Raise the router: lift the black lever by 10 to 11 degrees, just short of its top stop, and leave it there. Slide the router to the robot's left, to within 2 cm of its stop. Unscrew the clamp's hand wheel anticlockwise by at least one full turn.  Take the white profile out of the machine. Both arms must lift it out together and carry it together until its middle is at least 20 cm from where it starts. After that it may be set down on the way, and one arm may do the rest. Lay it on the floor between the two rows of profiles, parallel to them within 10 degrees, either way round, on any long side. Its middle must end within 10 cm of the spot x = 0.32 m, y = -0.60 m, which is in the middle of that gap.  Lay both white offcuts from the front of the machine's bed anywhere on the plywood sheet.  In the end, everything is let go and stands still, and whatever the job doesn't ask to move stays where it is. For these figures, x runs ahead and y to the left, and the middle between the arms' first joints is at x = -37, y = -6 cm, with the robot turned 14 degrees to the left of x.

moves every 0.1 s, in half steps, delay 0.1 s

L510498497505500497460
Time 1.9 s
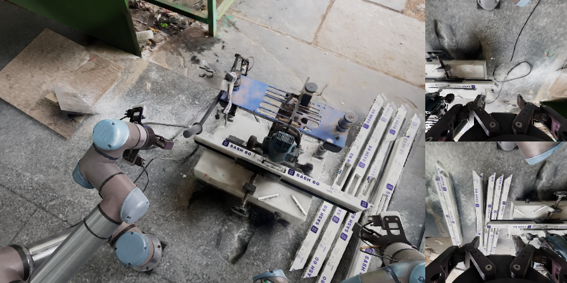C564 R618709277524587543411501546088 L451712358521588542410500544087

L519496492511500494460
L542492484524500489460
L560488477534500484490
L575486471541500480460
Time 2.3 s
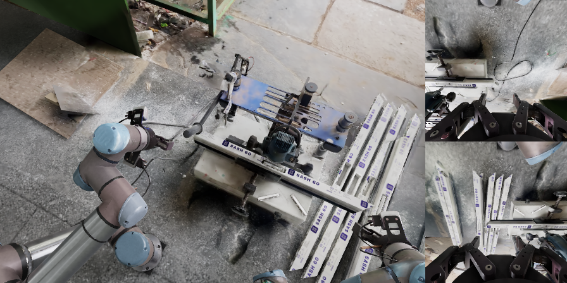C564 R618709277524587543411501546088 L453712357522586546410500544064

L584484466545500478460
L588484466537500480460
L591484467528500485460
L585480472518502490467
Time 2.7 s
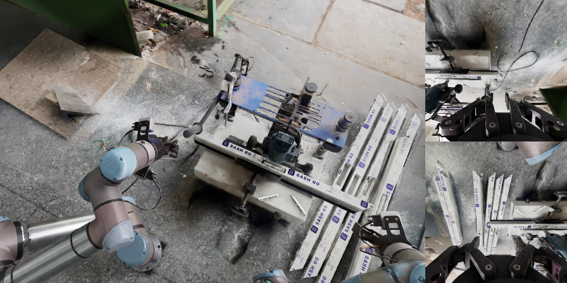C564 R618709277524587543411501546088 L462710353528575560410499543025

L578476476509502495482
L559466484500502500492
L543456491496500500493
L528450496491500505500
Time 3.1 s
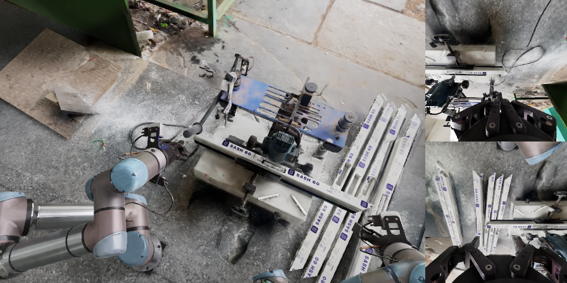C564 R618709277524587543411501546088 L471708351531571563410500544000

L516446500489500506500
L510434506486500508500
L506424511484500509500
L508416514481500508500
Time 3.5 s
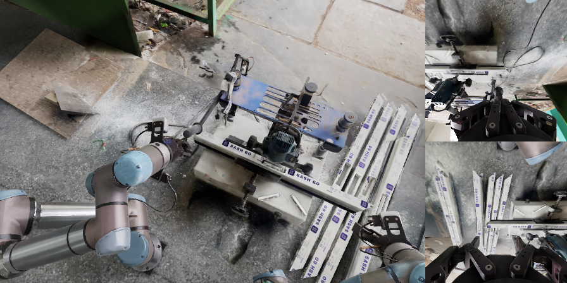C564 R618709277524587543411501546088 L474701350529575560410499544000

L508406519481500508500
L509404520480500509500
L511402524480500509500
L510412522481500508500
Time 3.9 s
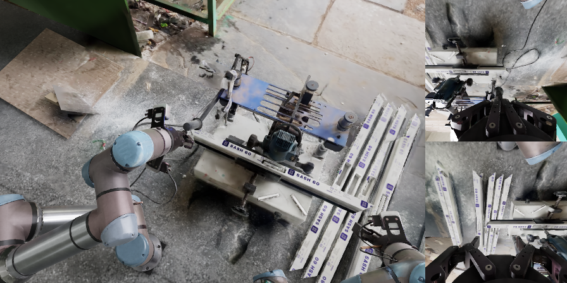C564 R618709277524587543411501546088 L475690352526581553410500544000

L509424520485500506500
L506446515489498506500
L504466512495498503500
L502480508
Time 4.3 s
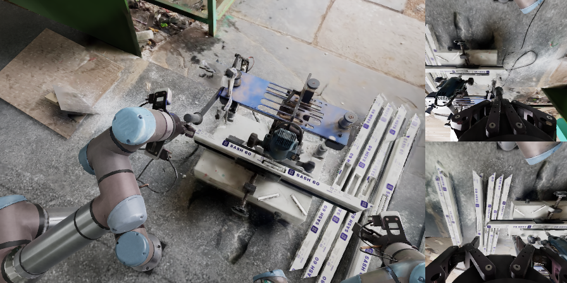C564 R618709277524587543411501546088 L476682354524584548410500544000

L500490504
L499494503
L499496503
L499496503
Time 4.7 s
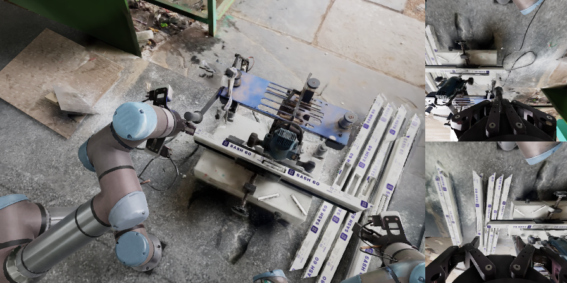C564 R618709277524587543411501546088 L476680354523585548410500544000

L499496503
L495490491
L489486479
L484484458500502500540
L481484440498504501540
L497514431498510501540
L514544429497516504540
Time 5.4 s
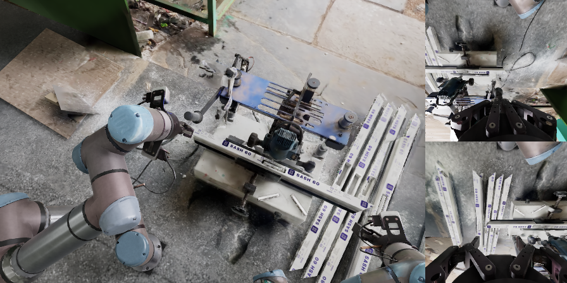C564 R618709277524587543411501546088 L474678350523585547410500544015

L541590421496526505540
L562630412495534507531
L579660403493540508521
L593678395493544508520
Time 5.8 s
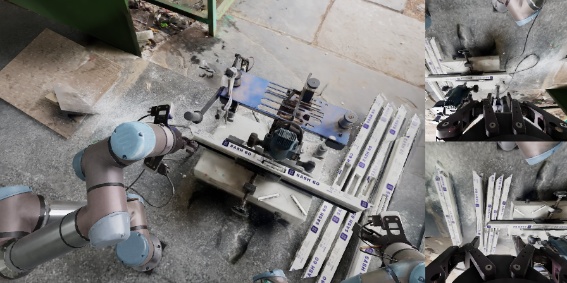C564 R618709277524587543411501546088 L479689340526586543416499554055

L607686399493548508506
L619688404493550508500
L633682419491552509500
L645674431491552509500
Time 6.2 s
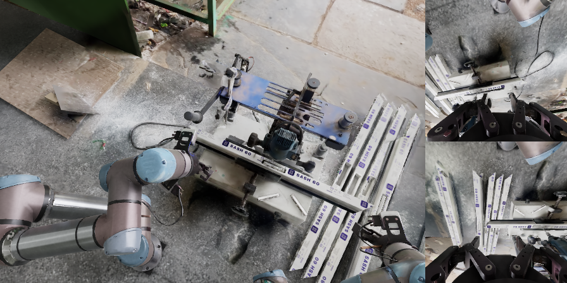C564 R618709277524587543411501546088 L493711329531588535428498569061

L659664446492552511500
L668656457492550511500
L675650467494550510500
L677648475493550508500
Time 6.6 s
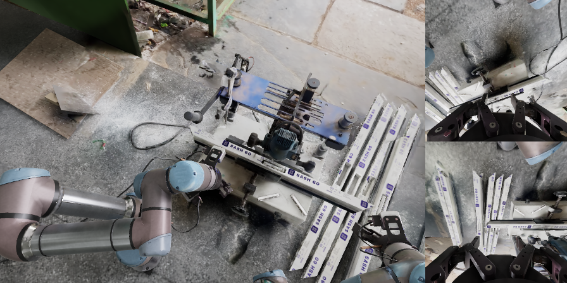C564 R618709277524587543411501546088 L512730323533591525444497583061

L678646481493548508500
L679646483491548509500
L673640484491546509500
L667634485493544508500
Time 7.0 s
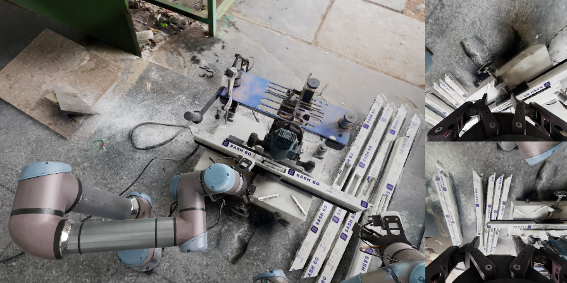C564 R618709277524587543411501546088 L534747320534593516462498592061

L644618493494536506500
L624606501496528505500
L595586508497518504500
L574568510498510501500
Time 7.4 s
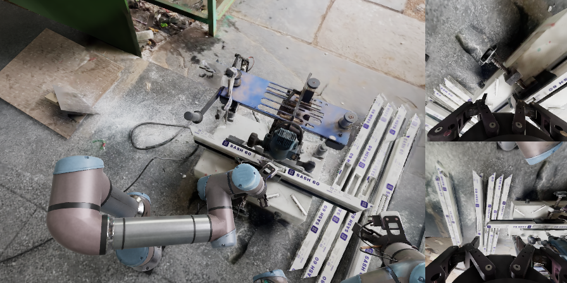C564 R618709277524587543411501546088 L551761320533594509475500597061

L548546508
L529528507
L515516503
L508508502
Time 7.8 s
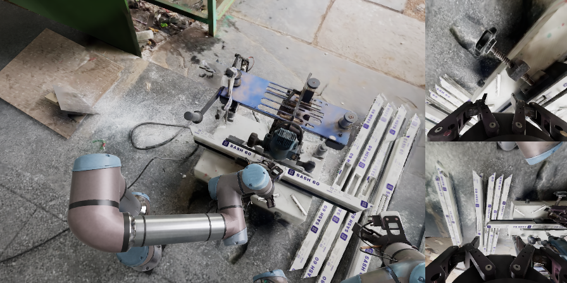C564 R618709277524587543411501546088 L556766321533594508477500597061

L503504501
hold
hold
hold
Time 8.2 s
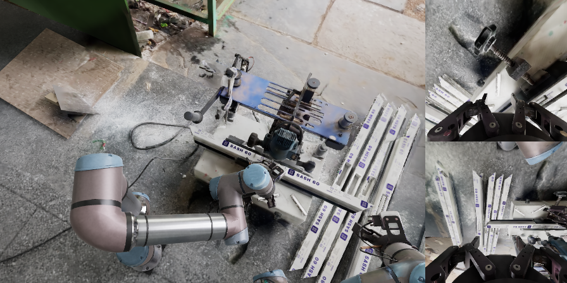C564 R618709277524587543411501546088 L557767321534594508478500597061

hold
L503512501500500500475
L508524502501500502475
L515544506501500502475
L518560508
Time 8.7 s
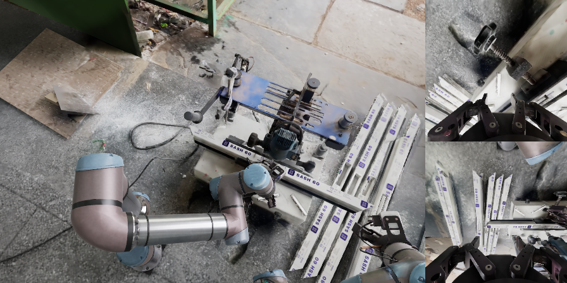C564 R618709277524587543411501546088 L558768321534594508478500597046

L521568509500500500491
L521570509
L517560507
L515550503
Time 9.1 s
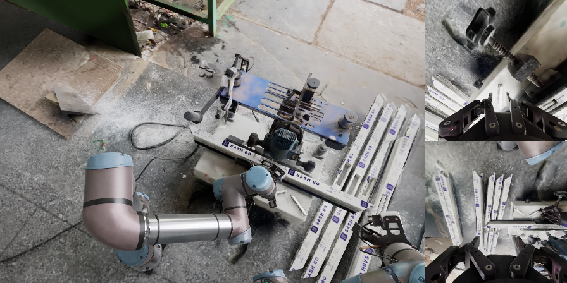C564 R618709277524587543411501546088 L560775322534594508478500597036

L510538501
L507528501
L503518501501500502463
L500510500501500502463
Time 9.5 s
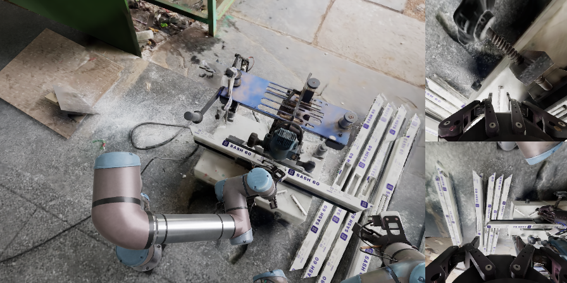C564 R618709277524587543411501546088 L562780322534594508478500597036

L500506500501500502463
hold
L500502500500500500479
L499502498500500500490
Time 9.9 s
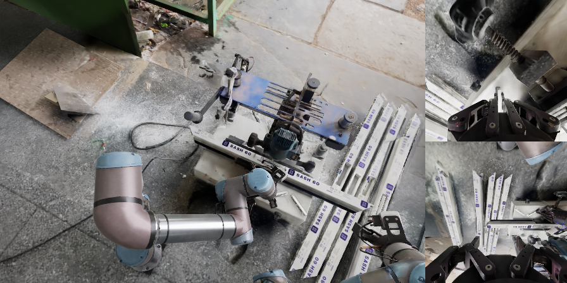C564 R618709277524587543411501546088 L562780323533594508478500597010

L499502498500500500490
L499488498500500500490
L498474496
L496436493
L496400488
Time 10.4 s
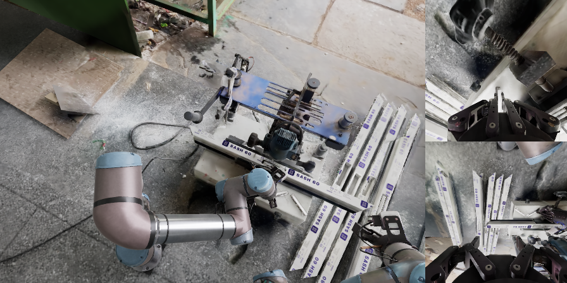C564 R618709277524587543411501546088 L561780323533594508478500597010

L489376488500498500490
L481364490500496500490
L449384503500484500490
L419406514501474497490
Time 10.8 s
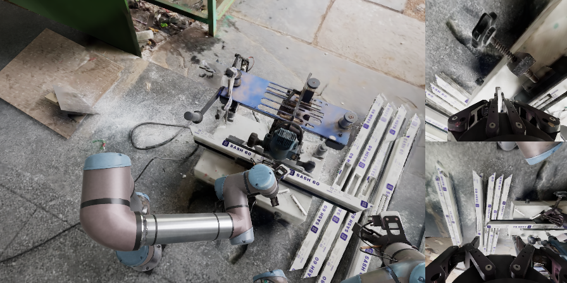C564 R618709277524587543411501546088 L560767322533594508477500597010

L370438534501458497490
L332462550503446496490
L293482567504432498490
L266490576504424498490
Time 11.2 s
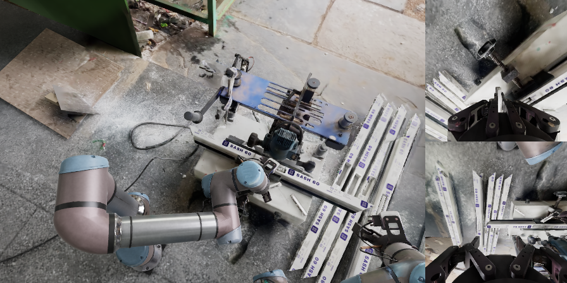C564 R618709277524587543411501546088 L544758326531594515459499591010

L251496582504418498490
L243498584504416498490
L239500584504414498490
L237502585504414498490
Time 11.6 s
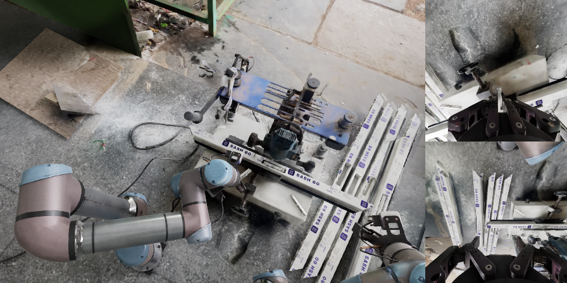C564 R618709277524587543411501546088 L515757336525593526431498573010

L234502584503412496490
L234502584504412495490
L236504588505414497490
L238504591504418498490
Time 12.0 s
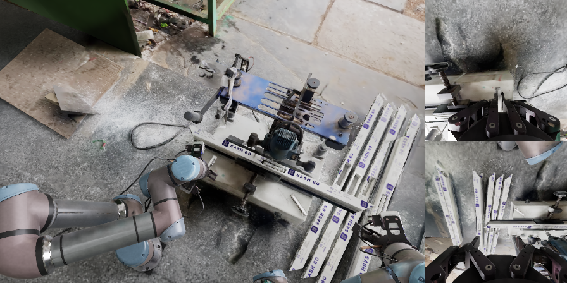C564 R618709277524587543411501546088 L483757346515593534410498544010

L247510607504424498490
L251514621504432498490
L263522642502442499490
L274528658502450499490
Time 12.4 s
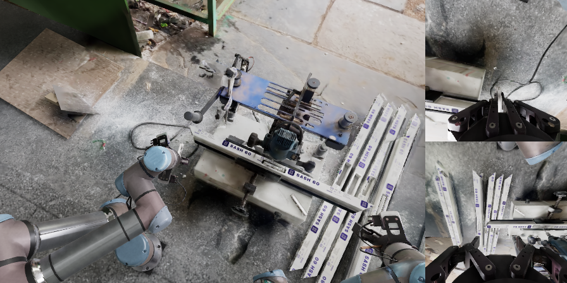C564 R618709277524587543411501546088 L457758358505592539402498517010

L285536675502460499490
L296536690502466499490
L303540700502472499490
L307544707502476499490
